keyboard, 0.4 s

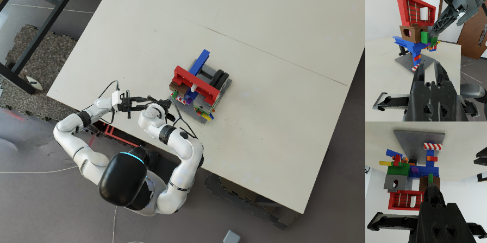R -47 1191 359, 39 70 59, -85 2 53, 0. L -138 1241 366, 100 0 7, 7 -6 -100, 21. Camera 1398, 0 97 23, 100 0 0

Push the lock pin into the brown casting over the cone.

R> a6 r4 s9
